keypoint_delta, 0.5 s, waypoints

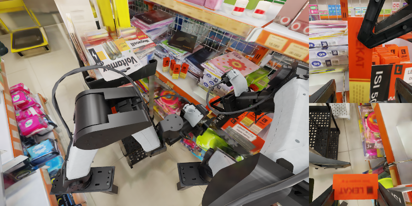R 241 348 287, -35 74 57, 86 1 51, 38. L 216 407 281, 84 -8 54, 54 0 -84, 65. Camera 546, 3 78 62, 100 -3 0

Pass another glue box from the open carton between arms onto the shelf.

R490505497498499497487500496 L506511511503500498497498505
